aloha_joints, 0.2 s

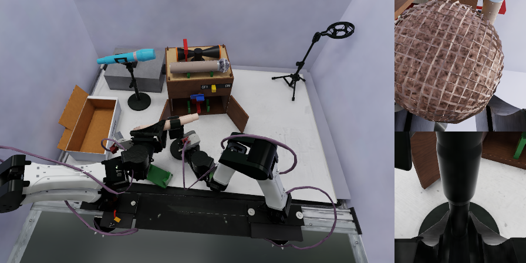R joints 68 120 34 79 35 4, 251 63 55, 84 54 -10, 54 -84 1, 17. L joints -67 47 12 27 -65 -104, 227 126 210, 100 -4 -7, 7 11 99, 34. Camera -188 -13 849, 53 2 -85, 7 -100 2
[-1.170, 0.818, 0.218, 0.464, -1.133, -1.813, 0.39, 1.185, 2.094, 0.589, 1.377, 0.618, 0.065, 0.20]

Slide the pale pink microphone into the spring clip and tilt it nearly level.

[-1.155, 0.798, 0.339, 0.228, -1.170, -1.714, 0.00, 1.184, 2.073, 0.588, 1.336, 0.630, 0.105, 0.00]
